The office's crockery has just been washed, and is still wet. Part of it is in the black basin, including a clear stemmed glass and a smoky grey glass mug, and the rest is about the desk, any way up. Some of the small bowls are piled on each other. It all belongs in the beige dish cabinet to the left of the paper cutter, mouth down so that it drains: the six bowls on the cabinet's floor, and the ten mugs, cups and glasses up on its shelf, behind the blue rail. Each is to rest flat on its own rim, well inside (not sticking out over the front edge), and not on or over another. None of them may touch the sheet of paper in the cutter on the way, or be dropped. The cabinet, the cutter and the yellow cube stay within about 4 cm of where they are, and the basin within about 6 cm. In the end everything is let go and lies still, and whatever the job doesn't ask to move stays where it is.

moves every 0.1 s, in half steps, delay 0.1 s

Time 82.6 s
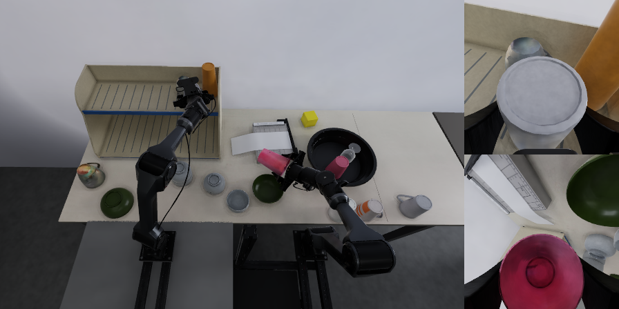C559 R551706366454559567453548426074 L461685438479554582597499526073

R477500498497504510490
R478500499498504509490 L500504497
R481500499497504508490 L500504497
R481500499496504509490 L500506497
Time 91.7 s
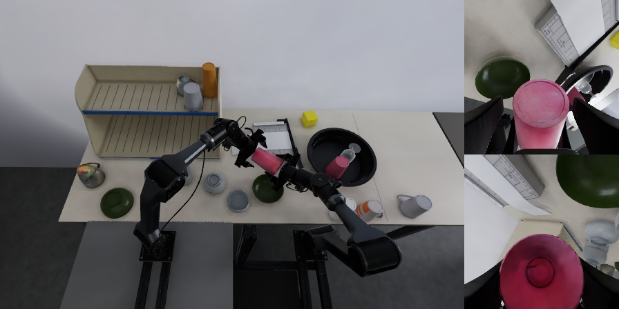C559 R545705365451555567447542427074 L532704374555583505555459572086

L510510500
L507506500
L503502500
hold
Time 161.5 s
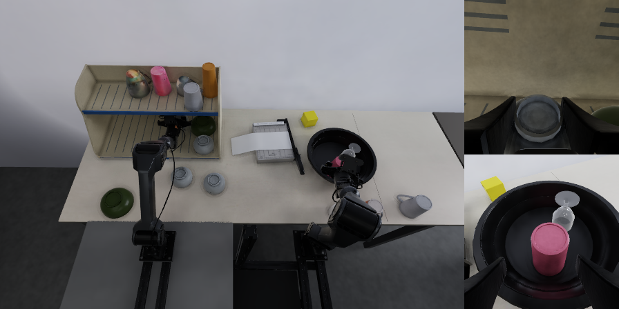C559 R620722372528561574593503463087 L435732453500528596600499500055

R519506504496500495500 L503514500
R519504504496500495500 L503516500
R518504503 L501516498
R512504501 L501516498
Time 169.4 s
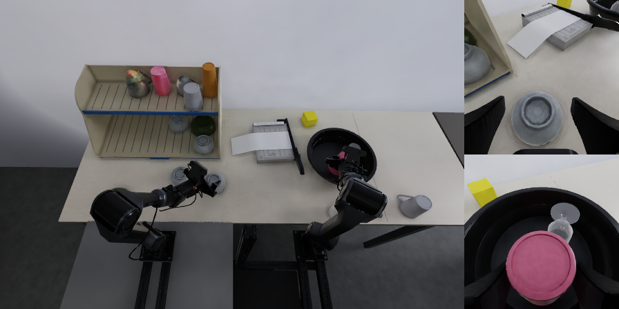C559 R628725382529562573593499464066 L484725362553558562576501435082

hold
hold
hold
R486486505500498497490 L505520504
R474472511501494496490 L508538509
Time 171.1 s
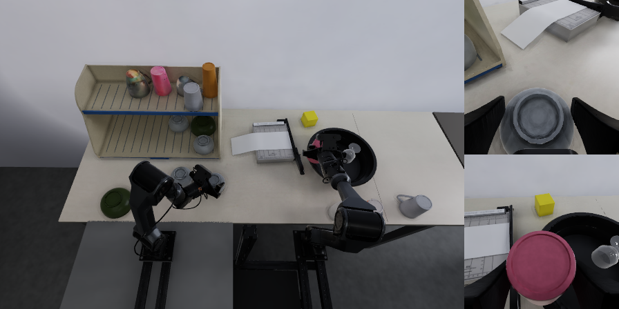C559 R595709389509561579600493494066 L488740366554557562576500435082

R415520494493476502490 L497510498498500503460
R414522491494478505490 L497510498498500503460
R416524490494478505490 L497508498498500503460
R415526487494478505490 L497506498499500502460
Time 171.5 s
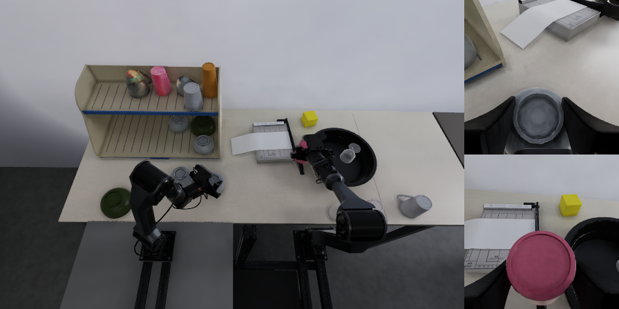C559 R581710389497562578599493509066 L488740366554557562576500435055

R415526487494478505490 L498506499499500502460
R413526486494476505490 L498506499499500502460
R413526486494476505490 L498486499
R415528484494476505490 L500468500500500500490
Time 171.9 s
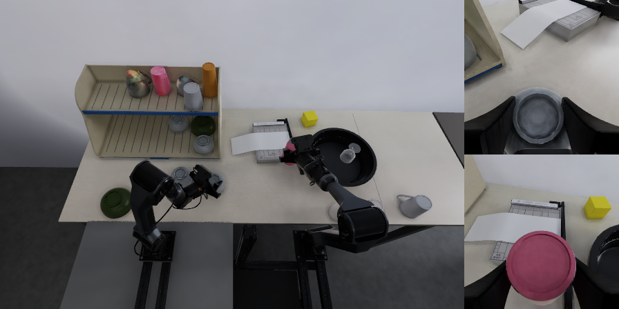C559 R567711387485563576597495524066 L488740366554557562576500435055

R413528483494476505490 L500446500
R414530481495478504490 L502426501505500496490
R414530481495478504490 L505438504506500495490
R414530481496478502490 L506460502504500495490
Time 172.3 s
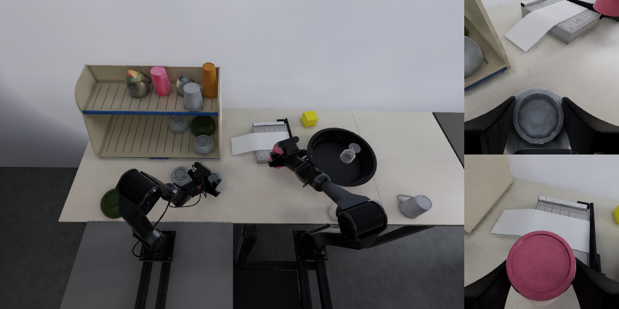C559 R553714384473564572593498537066 L486734366552559562576501435055

R414532481499478502490 L509478502
R416532483500478503490 L508482503
R419534485502480504490 L509480504505502494490
R422538485500482503490 L508480506505502494490
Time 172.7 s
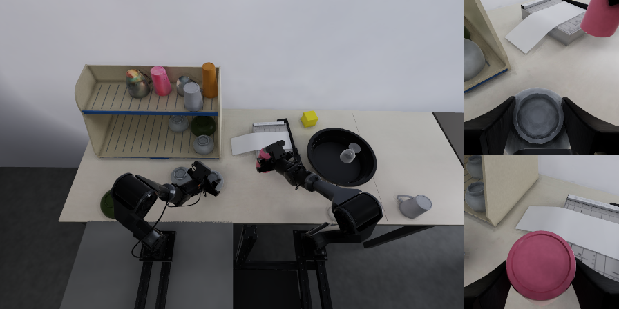C559 R539718381462565566587500549066 L486733365552559562576501435055

R429542485502482501490 L506482505505502494490
R435542487502484501490 L504486505
R444540488503488502490 L502490504
R450540488504488501490 L500496503
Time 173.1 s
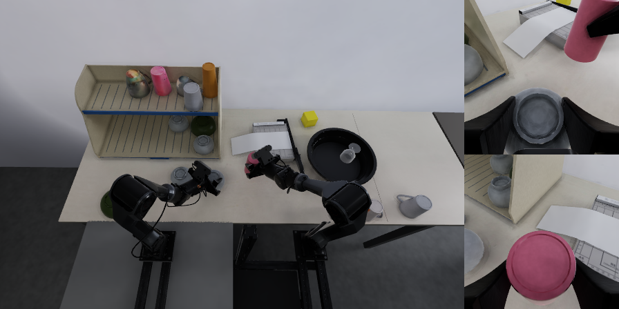C559 R526724378454564562581501559066 L487731365554557562575500434055

R460536490504490501490
R468536489503492500490
R482528491
R488530493
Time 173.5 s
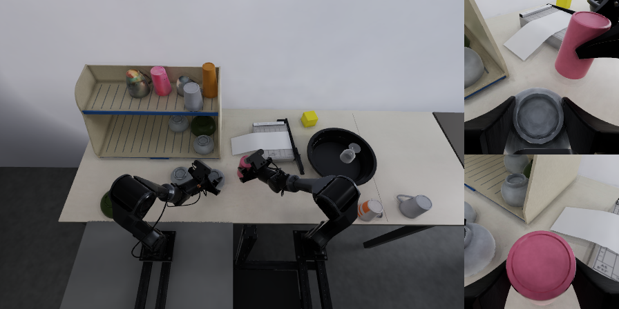C559 R519728376450562561577500564066 L488730366554556562575500434055

R492532494500498497490
R494530495
R498530496
R501530496
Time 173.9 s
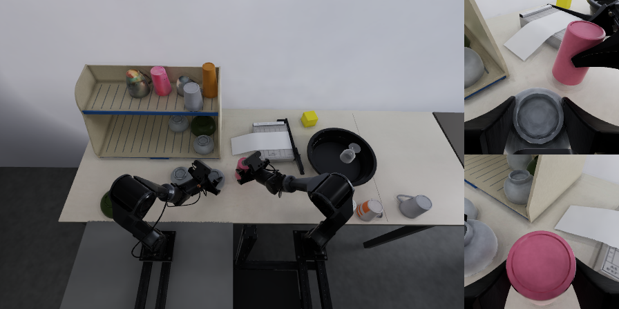C559 R517731375449562560576500564066 L488730366554556563575500434055

R502530497
R502526497
R504526498
R505526496
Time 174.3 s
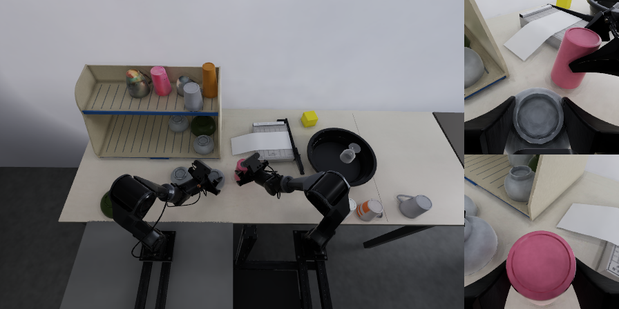C559 R516733375449562560576500565066 L488730366554556563575500434055

R507524498
R507520498
R507516498
R507514498
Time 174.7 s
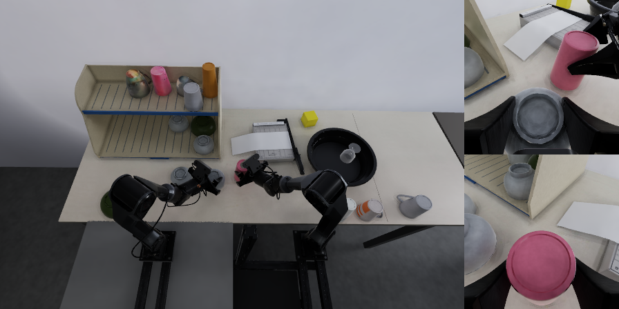C559 R516734375449562560576500565066 L488730366554556563575500434055

R507514498
R507514498
R505512496
R504506498
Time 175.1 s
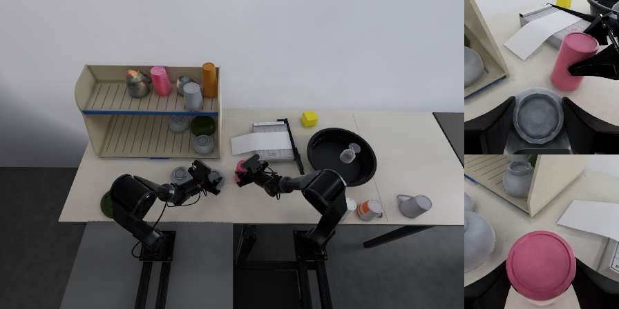C559 R517736375450562560576500565066 L488730366554556562575500434055

hold
hold
hold
R500500500500498500524 L490494513500494500490
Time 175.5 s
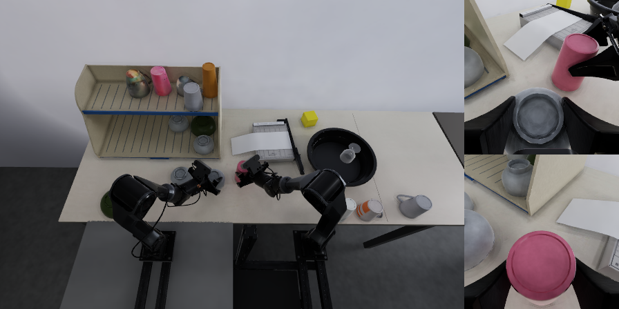C559 R517736375450562560577500564066 L488730366554556562575500434055

R500500500500498500524 L479490525500490500490
R500500500500500500520 L470484537503484500490
L467476545503482500490
R513492485498500499500 L466470547506482499490
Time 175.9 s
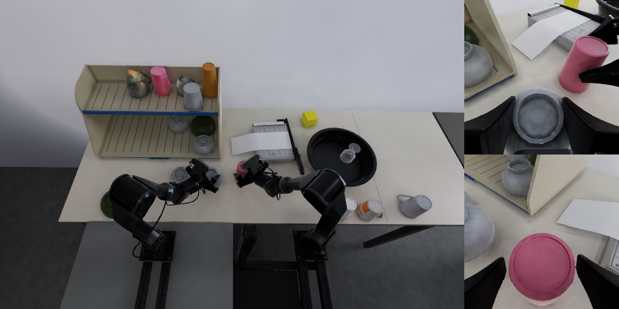C559 R517736375450562560576499565088 L484730369551557565579500438055

R524482471495500496500 L463468550504480498490
R540474455493500492500 L462468549504480498490
R552472446491500488500 L460470547503480500490
R562478444490498487500 L461470546503480500490
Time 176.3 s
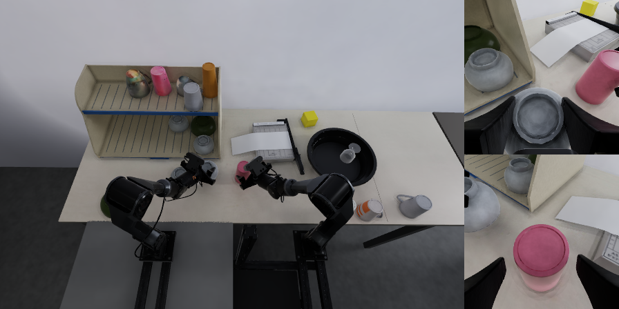C559 R521733370451564559576499565088 L478727376544555571584501446055

R569482444486498485500 L460470545503480500490
R576486454486500482500 L460470545503482500490
R582488463484502478500 L458470543503482500490
R587492470485502477500 L459472542503482500490
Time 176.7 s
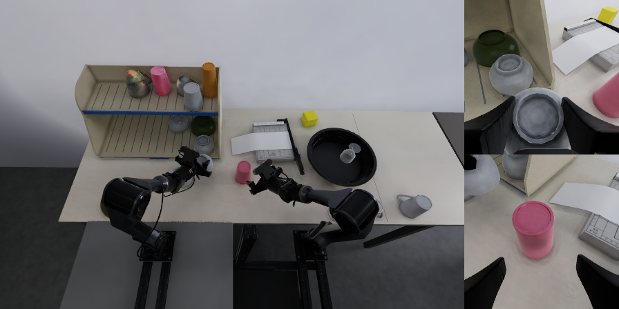C559 R532729362456571555577498564088 L472724383537555575589502455055

R589494471483502475500 L459474539503482500490
R589494474483502475500 L457478541503482500490
R589494477482502477500 L455482541500482500490
R589492481483502480500 L455484541500482500490
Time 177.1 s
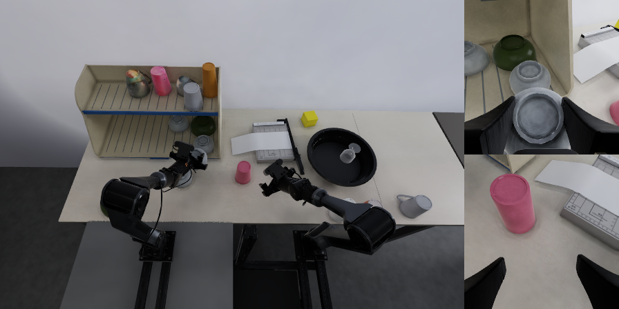C559 R546728359467580549577493563088 L465721389529554579593502464055

R586486484484502481500 L456488540500482500490
R584482487483502483500 L454492538498482499490
R584482487483502483500 L453494540497484500490
R583480485483500485500 L455496541497484500490
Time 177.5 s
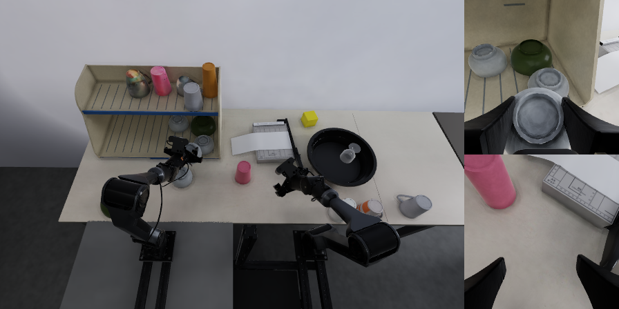C559 R561727357477588542578491562088 L458720395522554581596502473055

R582480483483500485500 L457498541498484499490
R581478481484500488500 L460500540498484499490
R580478479484500488500 L457500541498484499490
R581478478484500488500 L459502542498486499490
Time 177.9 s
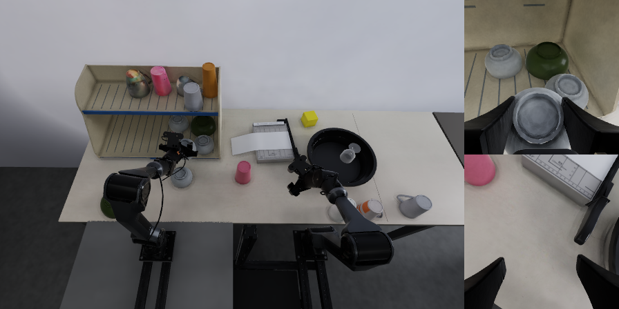C559 R575725355485593534579490561088 L451720401515555582598502481055

R582478476483498490500 L462504541498486499490
R582480476483498490500 L466506539498488499490
R583482475483496490500 L467508538498488499490
R582484473482496491500 L468510536498490499490
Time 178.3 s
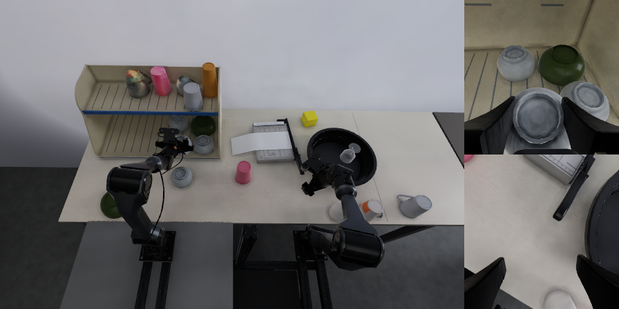C559 R589721352491596528579490560088 L445722407510556583599501488055

R583484472482496491500 L469510535498490499490
R581482471482496491500 L475510531498490499490
R581482471483496493500 L477508528498492499490
R580480469484496495500 L478508526498492499490
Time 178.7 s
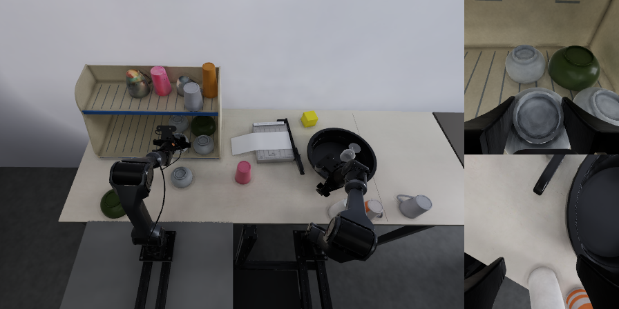C559 R602718349496598520579491561088 L441725412506557582600501492055

R580480469484496495500 L479508525500492500490
R578480468485496497500 L483508523500494500490
R578482465485496497500 L486508519
R577484463484496498500 L486506519501496498490
